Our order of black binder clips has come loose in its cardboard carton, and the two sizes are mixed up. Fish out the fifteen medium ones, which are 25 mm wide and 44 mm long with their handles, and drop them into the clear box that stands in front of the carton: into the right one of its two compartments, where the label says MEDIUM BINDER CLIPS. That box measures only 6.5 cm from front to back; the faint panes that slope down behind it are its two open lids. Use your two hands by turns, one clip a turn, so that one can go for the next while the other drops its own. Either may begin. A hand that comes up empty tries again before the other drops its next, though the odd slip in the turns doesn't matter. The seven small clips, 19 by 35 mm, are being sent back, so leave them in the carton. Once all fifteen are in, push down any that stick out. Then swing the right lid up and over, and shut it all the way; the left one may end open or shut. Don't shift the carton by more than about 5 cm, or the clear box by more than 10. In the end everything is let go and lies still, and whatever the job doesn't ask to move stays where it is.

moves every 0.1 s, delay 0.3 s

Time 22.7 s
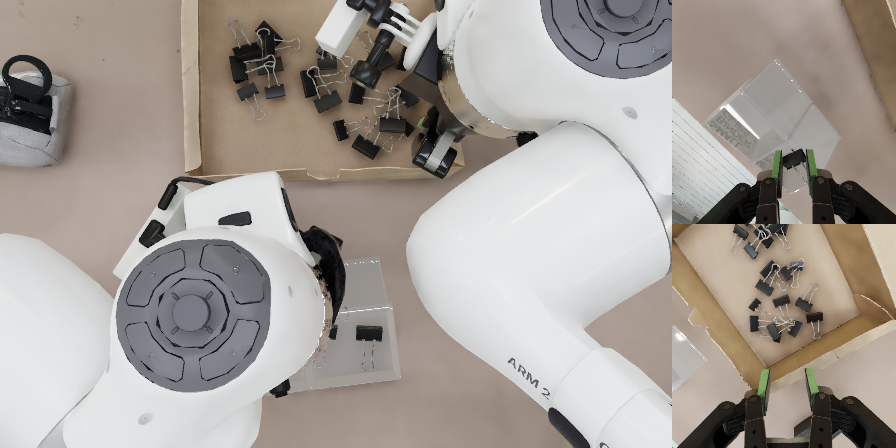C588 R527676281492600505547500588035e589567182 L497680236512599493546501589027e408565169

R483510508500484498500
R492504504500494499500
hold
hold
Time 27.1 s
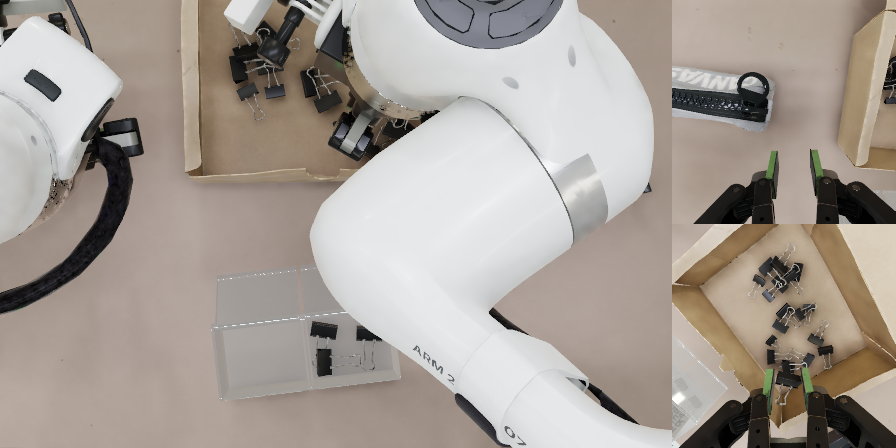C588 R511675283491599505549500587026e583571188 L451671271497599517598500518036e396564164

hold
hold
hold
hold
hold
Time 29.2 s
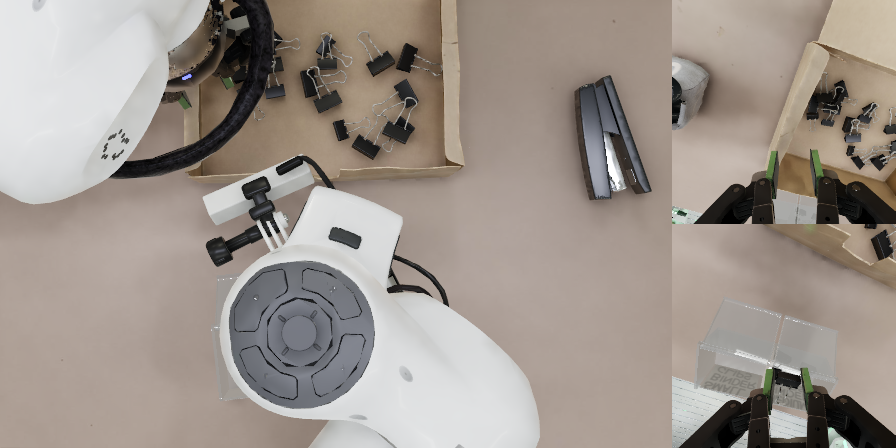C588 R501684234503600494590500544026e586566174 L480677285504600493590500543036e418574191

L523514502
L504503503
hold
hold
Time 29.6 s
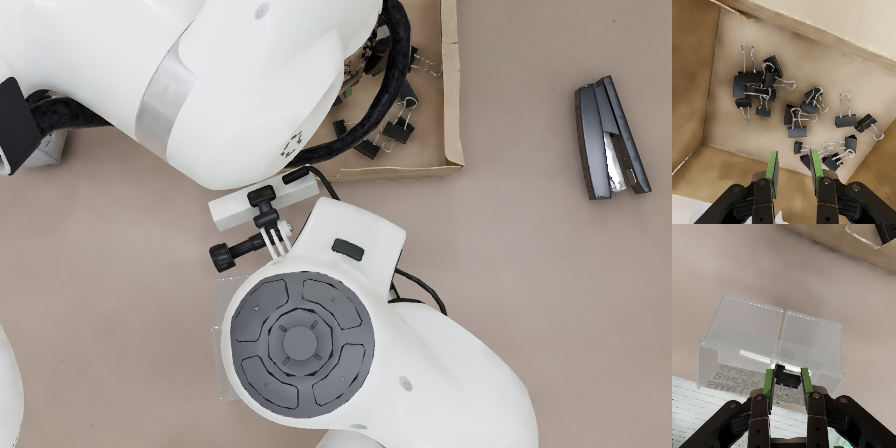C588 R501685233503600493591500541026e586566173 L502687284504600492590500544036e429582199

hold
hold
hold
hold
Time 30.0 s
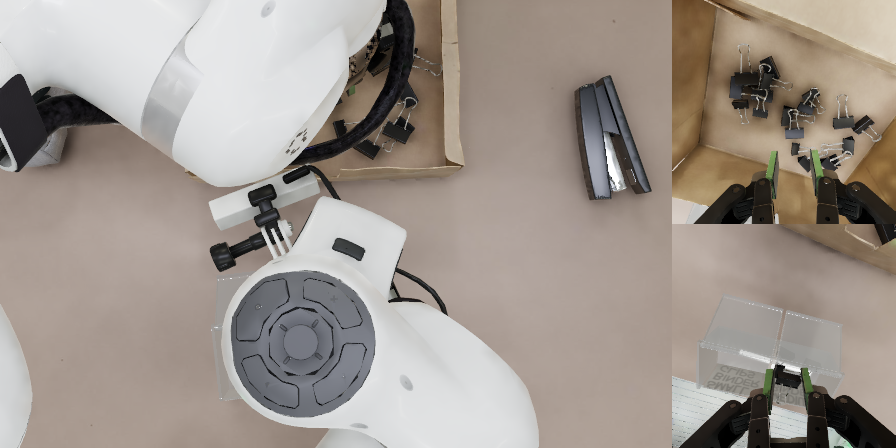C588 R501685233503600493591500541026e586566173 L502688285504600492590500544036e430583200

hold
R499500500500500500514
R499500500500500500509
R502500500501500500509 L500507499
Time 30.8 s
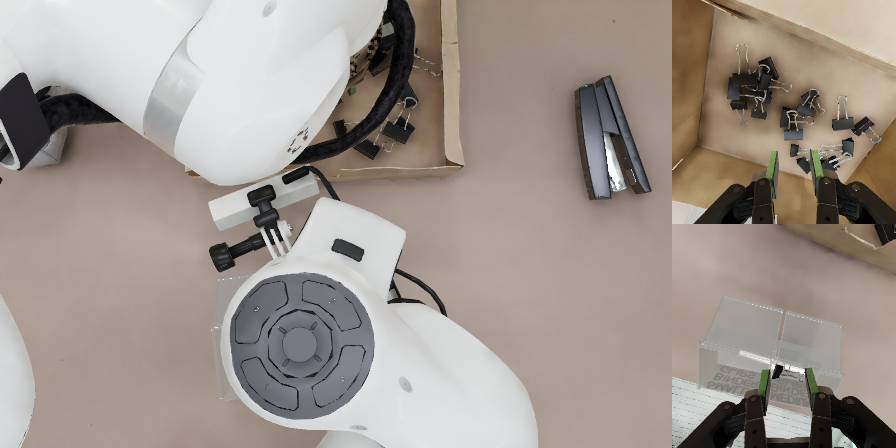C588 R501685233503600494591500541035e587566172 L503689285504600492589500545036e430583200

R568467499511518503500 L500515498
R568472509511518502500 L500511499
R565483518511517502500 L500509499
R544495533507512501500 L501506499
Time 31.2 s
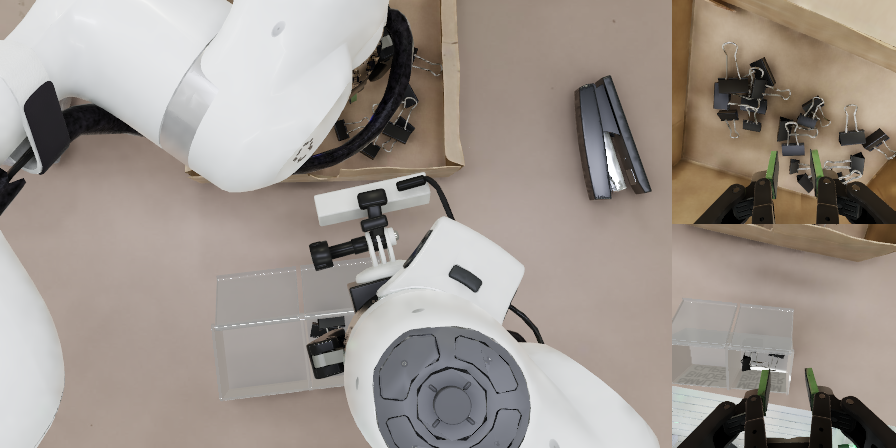C588 R515680233500600501597500526035e598563163 L503696285504600492589500545036e432585202

R526499541504507500500 L501503499
R507501527
R501501513
hold
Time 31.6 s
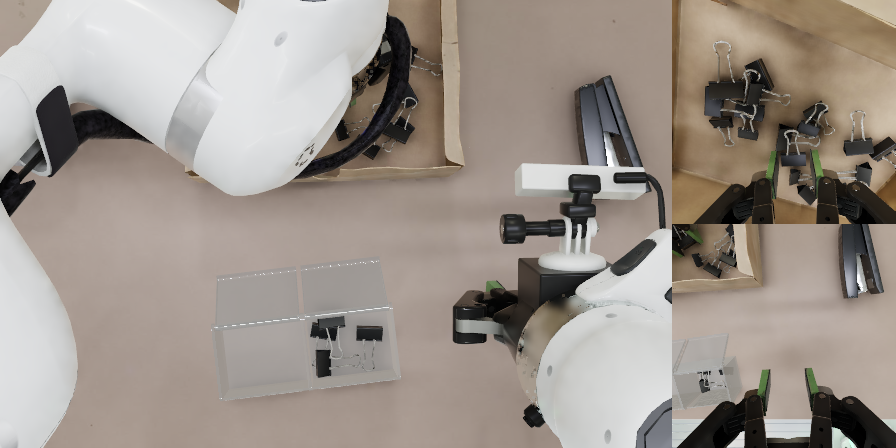C588 R542671243500599517600500501035e613565144 L503700284504600492589500545036e433586203

hold
hold
hold
hold
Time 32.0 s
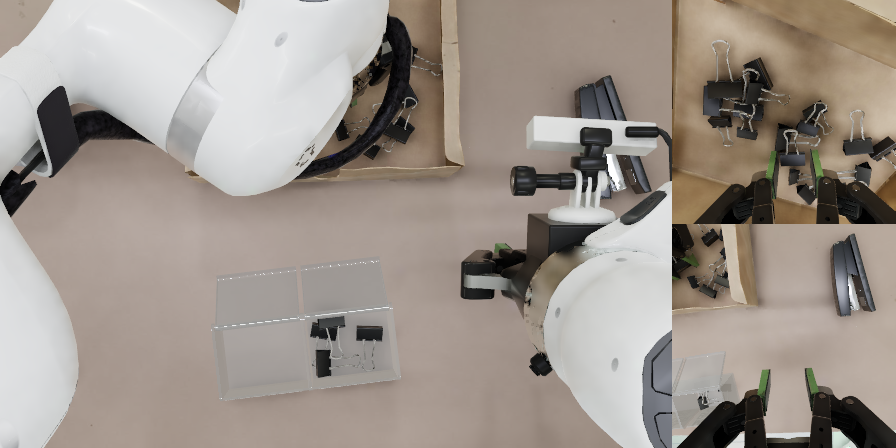C588 R543671248501599517600500500035e610564148 L503700284504600492589500545036e433586203

R501500502 L499500499500500500464
R502500504 L499500499500500500464
R510500522 L500499500500500500466
R516500539 L500498501500500500476
R522501552 L500486500501502501476
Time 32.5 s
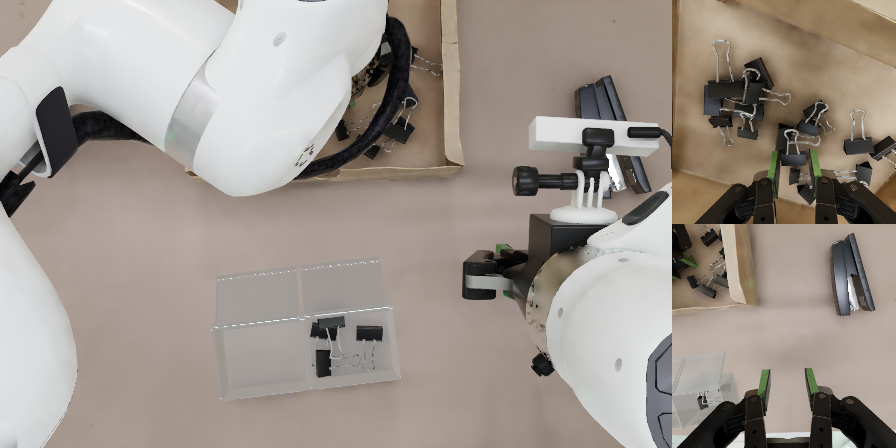C588 R544671248500599517600500499035e610564149 L503700284504600492589500545029e433586203

R520501551 L499475499502505501476
R513500534 L497457493505513503490
R507500518 L494450489508519504490
R500501503 L495456485510521504490
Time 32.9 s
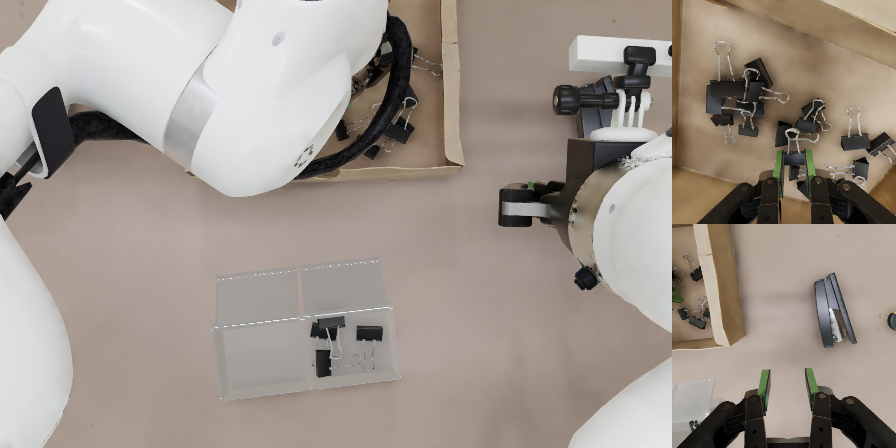C588 R551671264500599517600500499035e607563156 L503697284504600493590499543024e432585201

L495468484510522503490
L496487489507516501490
L498495493505509500490
L498500499502504501490
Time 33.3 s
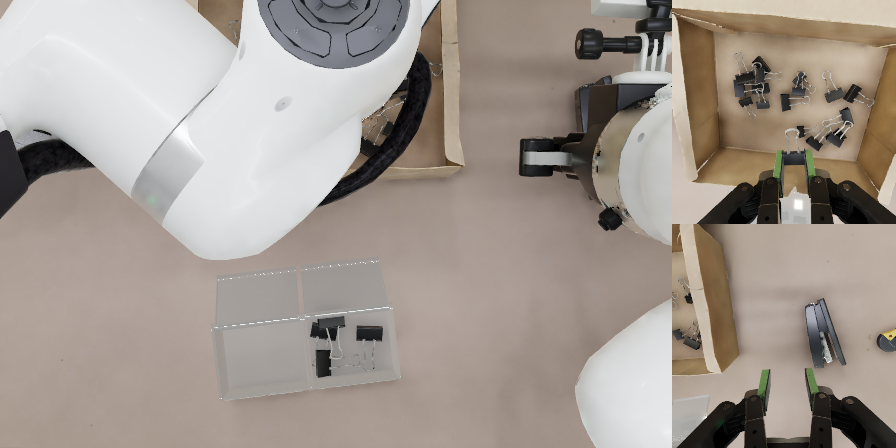C588 R554671270500599517600500499035e604563161 L502678280500600504599500516024e426577192

hold
hold
hold
hold
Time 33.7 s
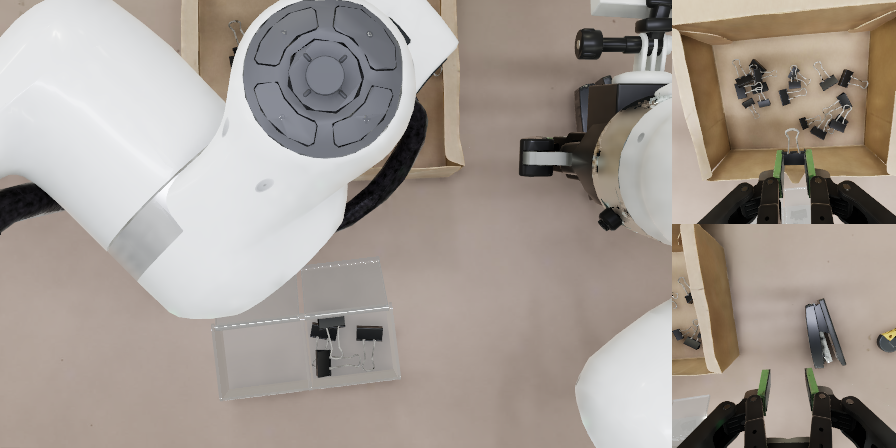C588 R554671270500599517600500500035e604563161 L501675277500600510600500503024e423573187

hold
hold
hold
hold
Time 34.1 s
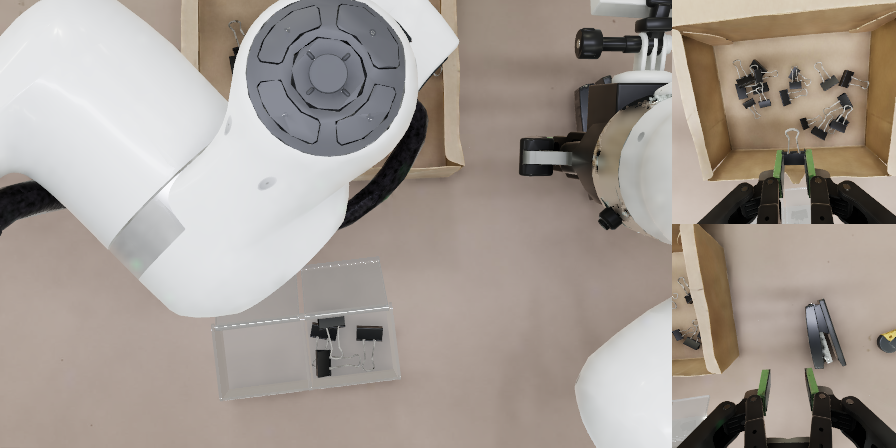C588 R554671270500599517600500500035e604563161 L501675277500600510600500503024e423574187

hold
R500500503500506500500 L499500491
R500501506499511500500 L497500482501499500490
R500504514497523500500 L493500459503498500490
R500505519496533501500 L490500445504498499490
R490506523496537501500 L496505434504497499490
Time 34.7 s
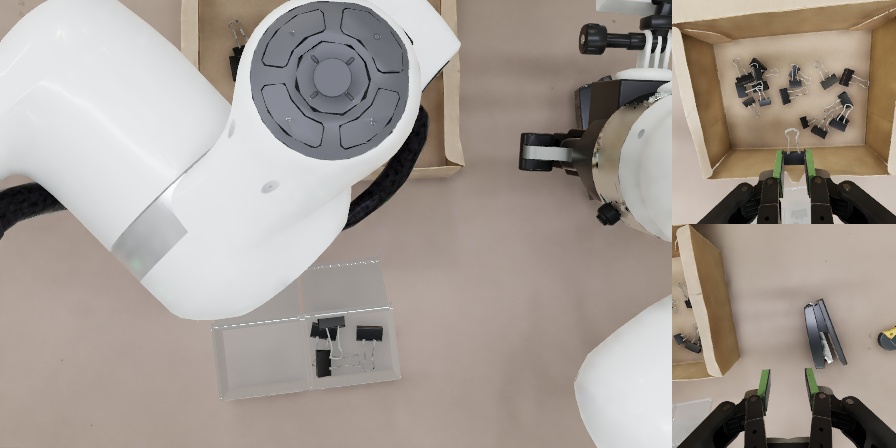C588 R554672271501599517600500494035e603563162 L501676275499600510600501504024e422573186

R479505521496538501500 L502509437504497499490
R456505520495539502500 L518517437504497500490
R441505522496539502500 L528520436504497500490
R430510520497534502500 L532518445504497500490
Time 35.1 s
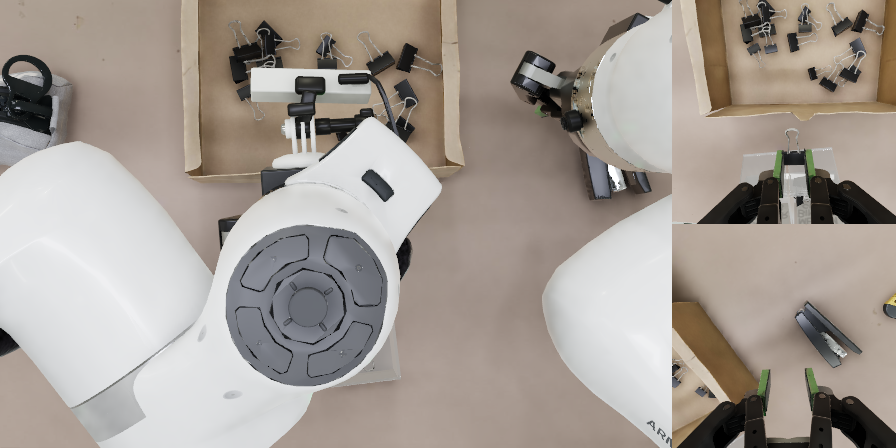C588 R552674279505599510585501448035e597565173 L499676253499599514600500507024e414567174

R430514517498529502500 L530515454503498500490
R432517510499518501500 L517508476
R433518505499508500500 L508504489
R443517501
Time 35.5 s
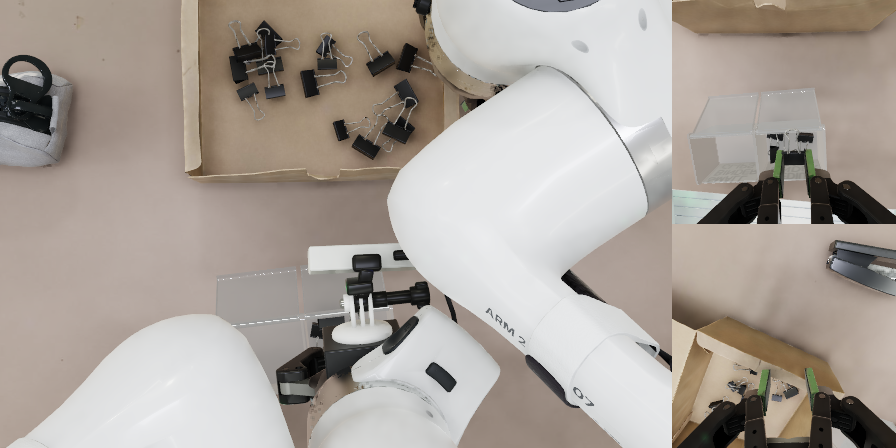C588 R531677287504600503551501414035e587570188 L509683230498598519599500511024e414566169

R457515502
R480507502
R492501500
R501498500
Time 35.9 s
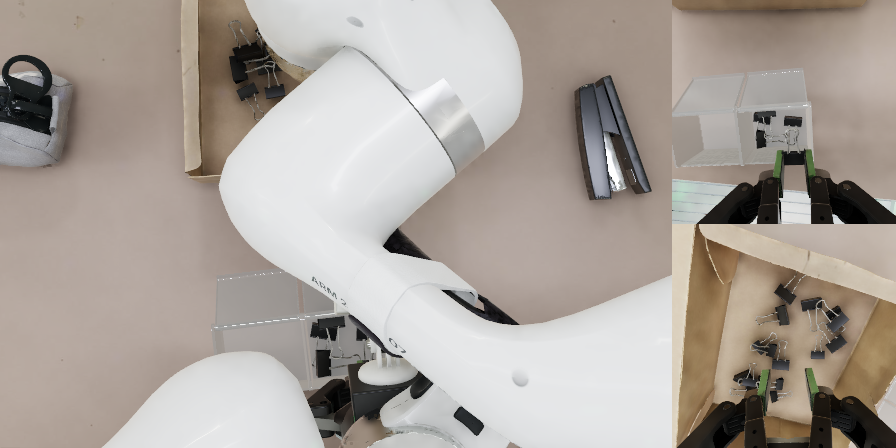C588 R501687289502600501536500407035e573581201 L513685223498598520599500512024e416567169

R502498500
R502499500
R502499500
R502499500
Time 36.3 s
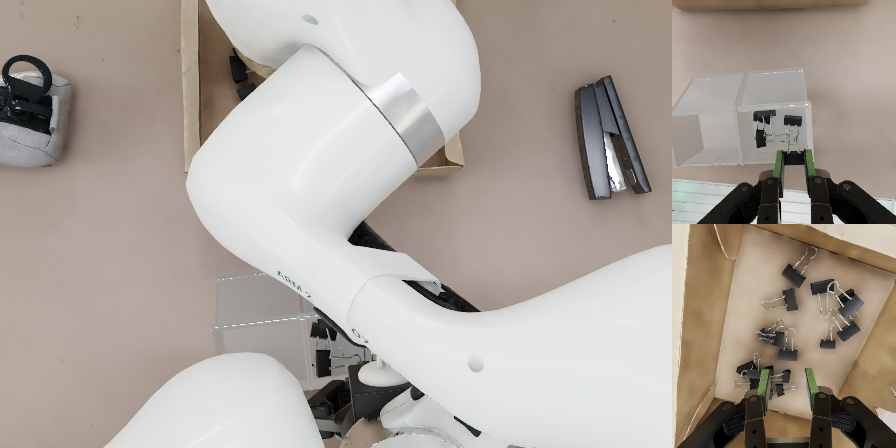C588 R497688290503600501535500407035e570584203 L513685223498598520599500512024e416567169

hold
hold
hold
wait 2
R500506500 L500500500501499500514
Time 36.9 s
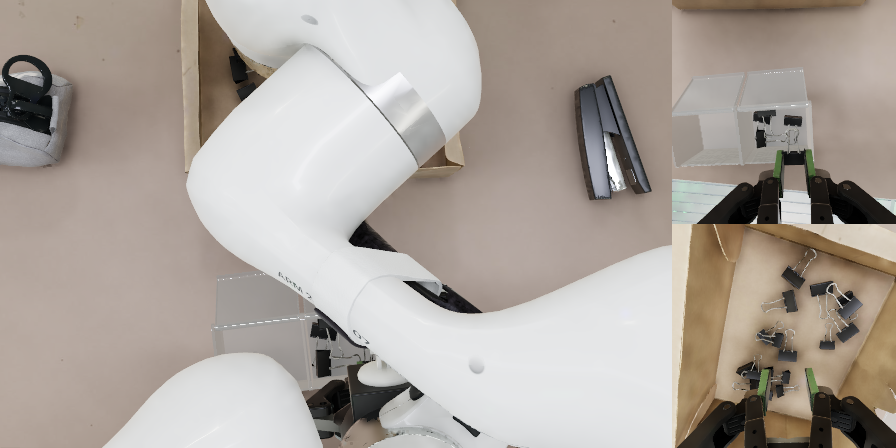C588 R497688290503600501535500406035e570584203 L513685223498598520599500512024e416567169

R500513500 L500500500501499500511
R499519501 L498500499500500500511
R498520502 L495500497
R498518501 L476497484500498500500
R499516501 L460494471500495500500
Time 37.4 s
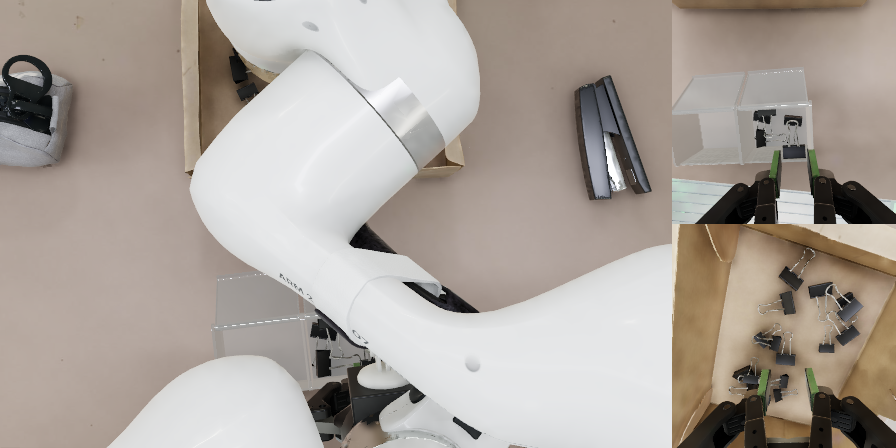C588 R498690289504600501535499406035e570584203 L513685223498598520599500512030e416567169

R499513501 L440480469499493500500
R499510502 L432470477499493500500
R499506502 L428469491499493500500
R499504501 L429475496499493499500
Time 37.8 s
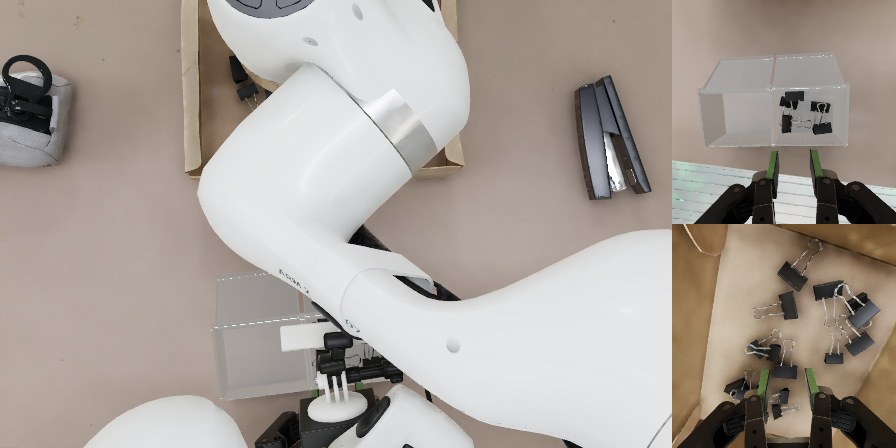C588 R498698289504600501535500406035e568586205 L502683215497598520599500517035e405565162

R499502501 L431489509498493500500
L431496518498494500500
L446501541499495500500
L461500559500496500500
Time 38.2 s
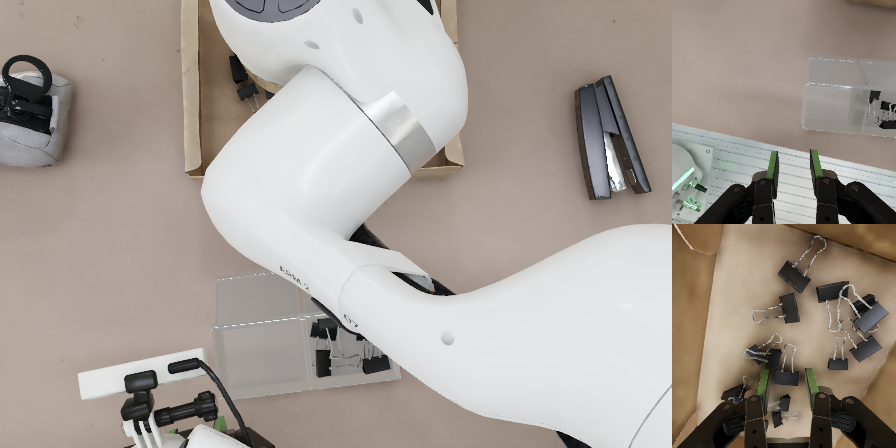C588 R498700289503600501535500406035e568587206 L473672212495598518596499528035e379568144

L483500563
L496501556
L503499532
L499498515
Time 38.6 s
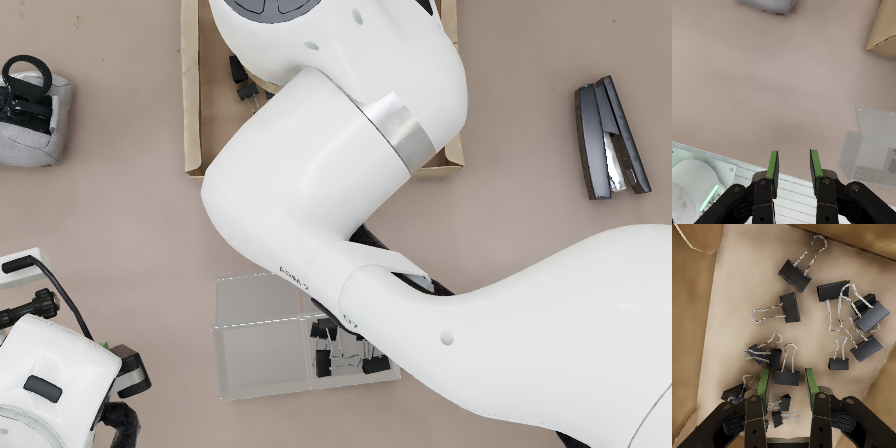C588 R497700290503600501535500406035e568587206 L453671227495599516594499534035e372571137

L499498502
L499499501
hold
hold
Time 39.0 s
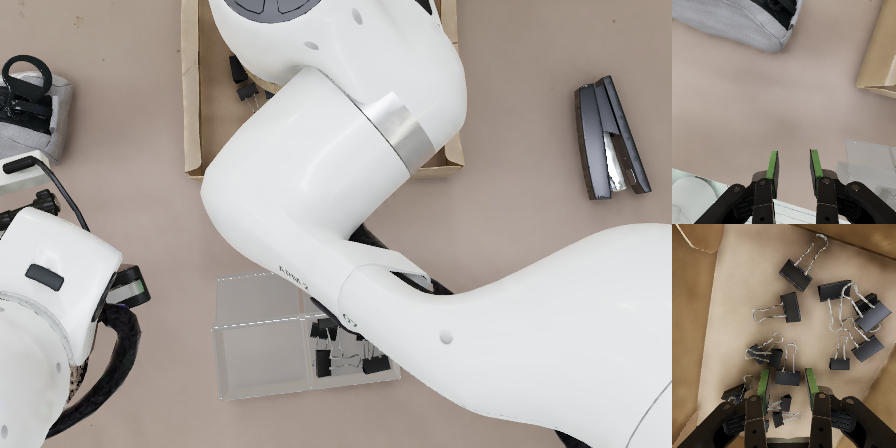C588 R497700290503600501535500406035e568587206 L452672242495599516594500534035e381567146

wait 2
R500500500500499500465 L499500504
R500500500500500500465 L499500506
R500499500500500500468 L499500524
R500498499500500500475 L499500541
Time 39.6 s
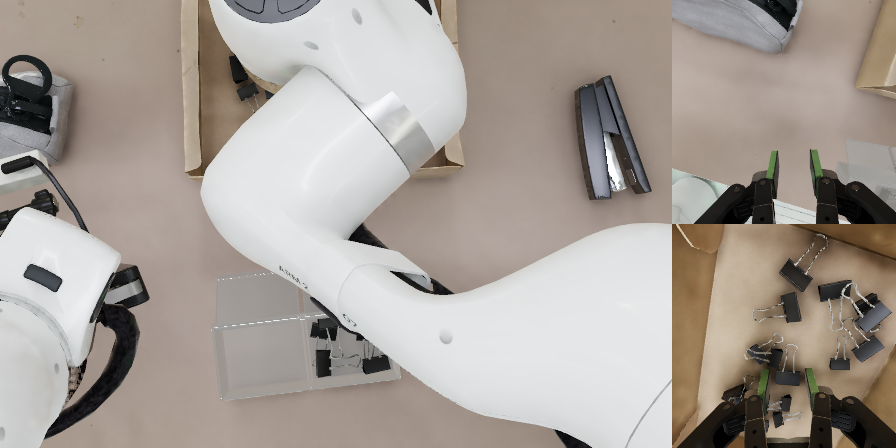C588 R497700290503600501535500407033e568587206 L452671242494599516594500534035e382567147

R500486497500496499475 L498500559
R499474495500493499475 L499500563
R497455488501483498490 L499499547
R496448482501473497490 L500499528
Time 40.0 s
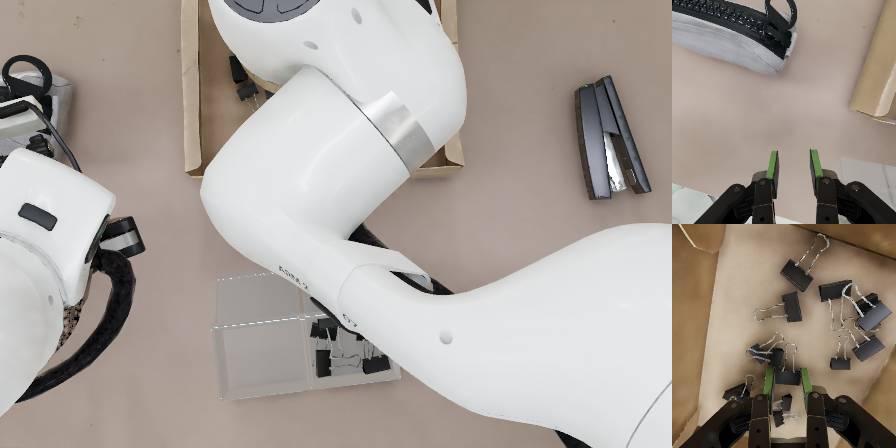C588 R497700290503600501535500406025e568587206 L451671251494599516594500534035e386565151

R496455477502469497490 L502499508
R497466478502468497490 L501499503
R499485485502477498490
R499493491502486499490
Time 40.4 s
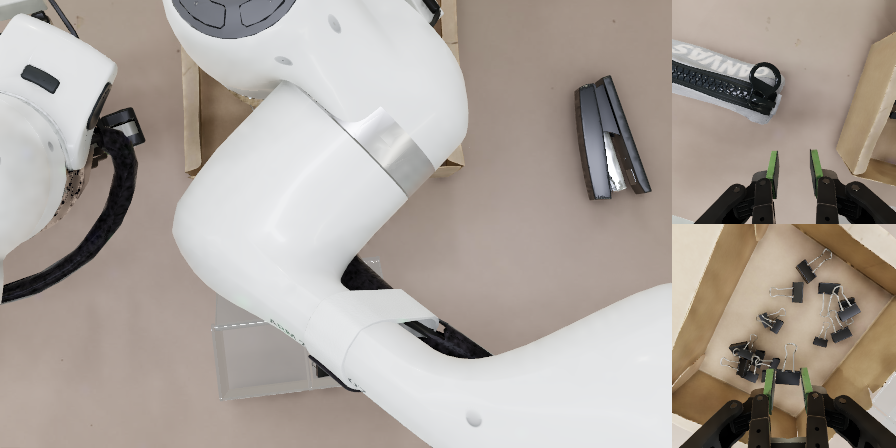C588 R495682285506600504563500422025e571581200 L451672270494598516594500534035e396564165

R501499498501494500490
hold
hold
hold
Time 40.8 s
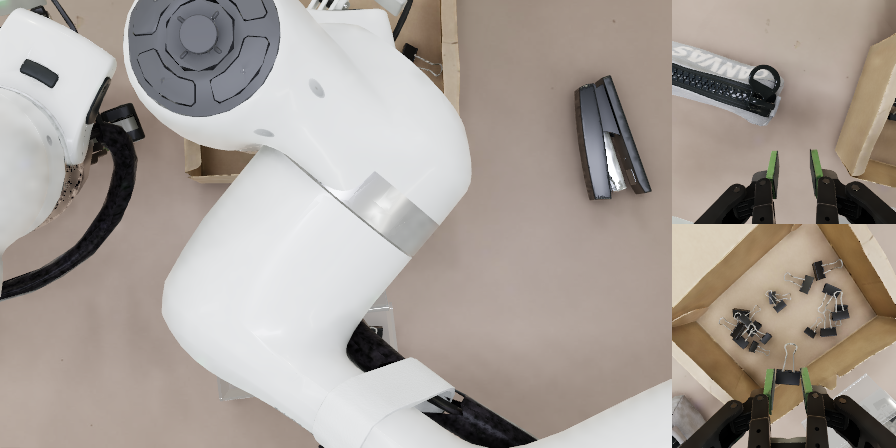C588 R494675279506599509583500444025e574577194 L451672271494599516594500534035e396564165

R499499499
R500499499
hold
hold
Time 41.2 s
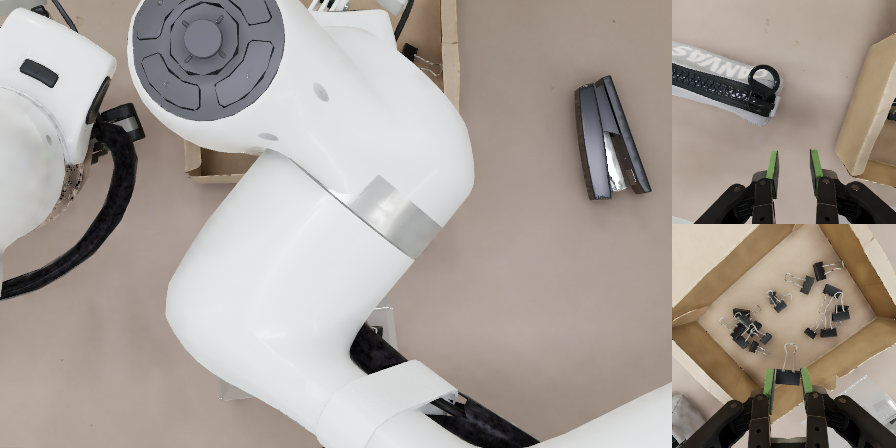C588 R494675279506599509583500444025e574576194 L451672271494599516594500534035e396564165

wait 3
R502500491500496500490 L500501505500496500500
R504500481500492500490 L500502510499492499500
R509500457499484501490 L509505521497484499500
R514500442499477501490 L519506529495478498500
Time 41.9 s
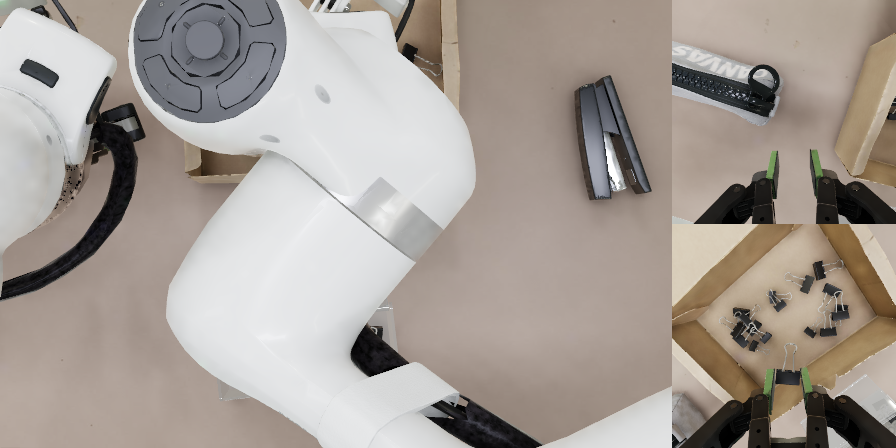C588 R494675279506599509583500445025e575576193 L451672271494599516594500535035e397564166

R517505432499473501490 L543507536495475498500
R517510432500472501490 L560507536495474497500
R516518431499473501490 L571508533495475497500
R516520432499473501490 L570510532496476497500
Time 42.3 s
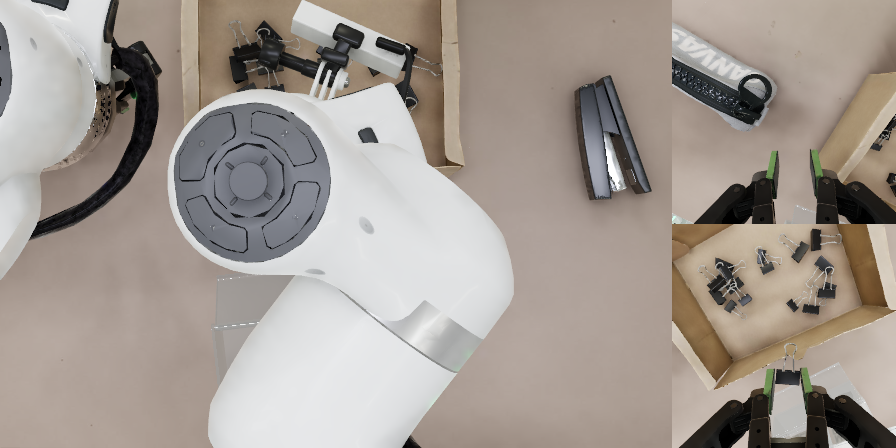C588 R498675260503600509595500470025e581569182 L457674280494599510581499558035e405567176

R514518441499476500490 L569514523498483498500
R511515451499480500490 L570518513498491499500
R506508472499489500490 L565518505499496500500
R503503488499496501490 L557517505
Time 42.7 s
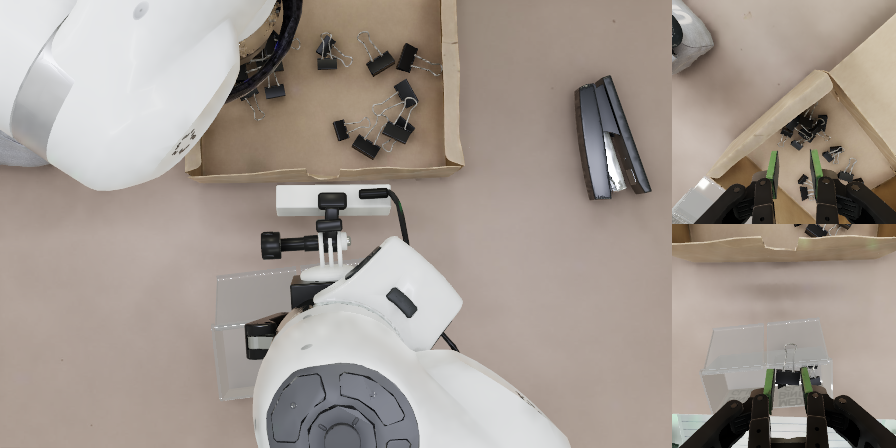C588 R504682232499600508599500510025e591564166 L486679293497600503556499583035e424577195

L536511503
L519507501
L502501502
hold
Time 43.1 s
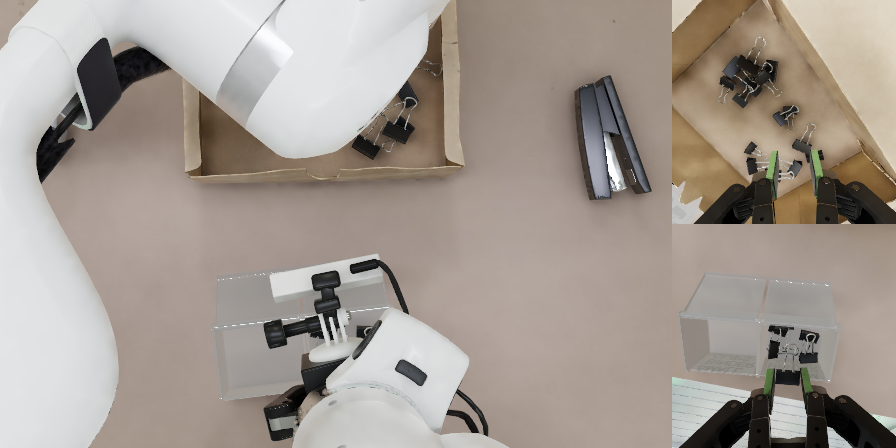C588 R506685222498600507597500524025e595563160 L512687295498600502552499585035e438590203

hold
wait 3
R499500500500500500514 L500506500
R500500500500500500510 L499513500
R502496501501500500510 L499519500
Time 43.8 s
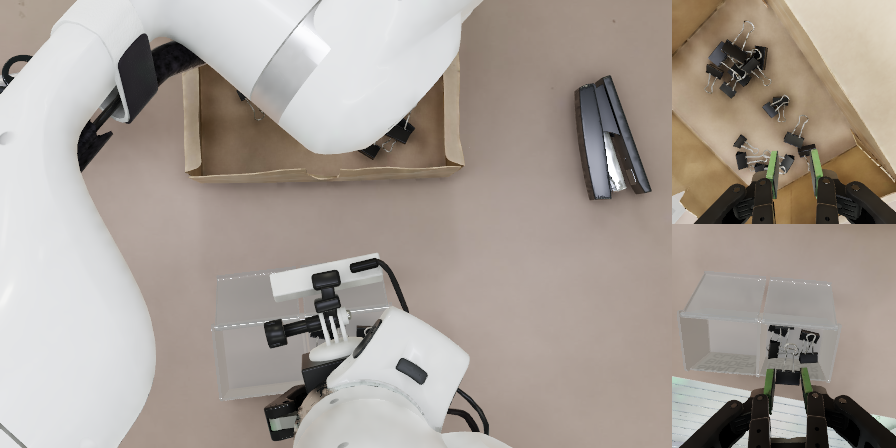C588 R506685222498600506597500525025e595563160 L514688295497600502552500586035e440593205

R505493502 L499519501
R524479511502501500500 L500516501
R542468519503502500500 L500515501
R560466527504503501500 L500513500
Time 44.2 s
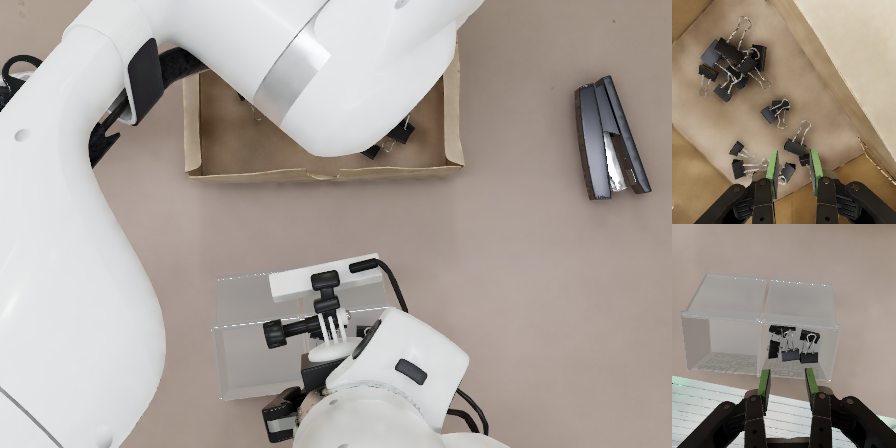C588 R506685222498600507597501525035e597563159 L514693295497600502552500586035e441595206

R566475527504503501500 L500510500
R567491530504503501500 L500505500
R564498530504503501500 L500503501
R544501521503502501500
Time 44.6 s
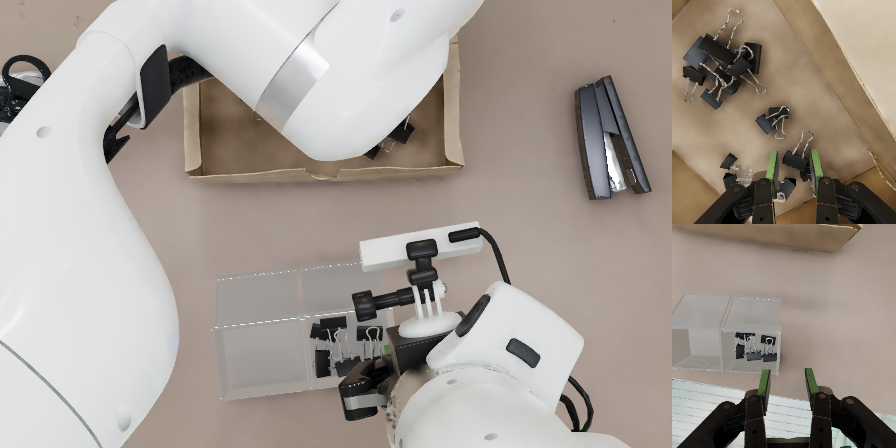C588 R524673230497599512598500521035e608564148 L514699295497600502552500586035e442596207

R529501514502501500500
R510500505
R504500502
hold
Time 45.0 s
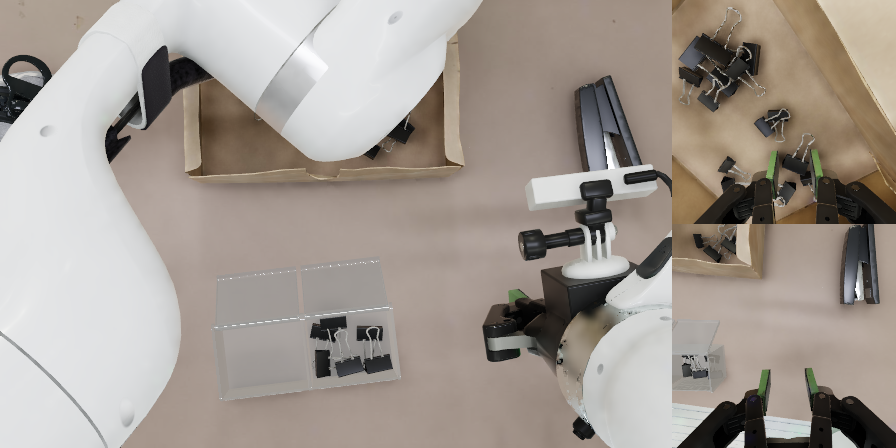C588 R547671240497599516599500517035e615567139 L514700295497600502552500586035e442597207

hold
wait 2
R501500502 L500500500500500500464
R501500505 L500499500500500500464
R504500524 L500498500500500500468
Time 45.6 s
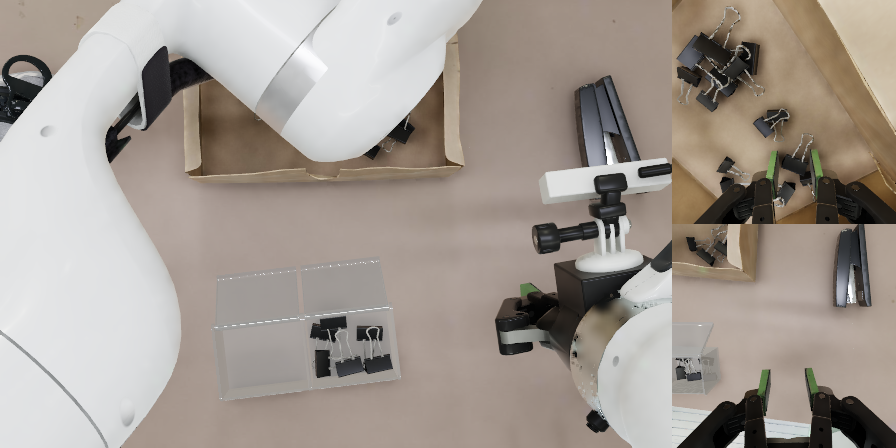C588 R549671241497599517599500517035e615567139 L514700295497600502552500586035e442597207

R507501543 L500497500500500500472
R509502561 L499486496500503501472
R508501565 L497475492500507501472
R506499549 L491457481501518502490
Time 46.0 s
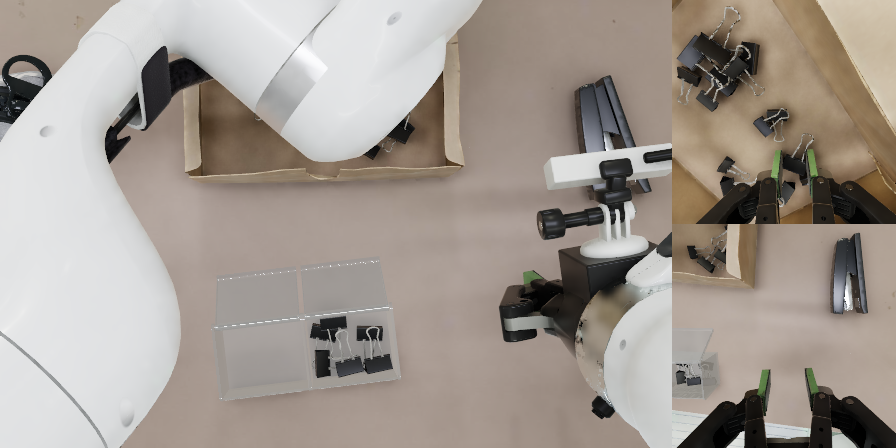C588 R550671247497598517599500517035e613566142 L514700295497600502551500586027e441596206

R504500532 L485449472502527503490
R501501510 L481456465503530503490
R501500504 L481467466503531503490
L486486477502523502490
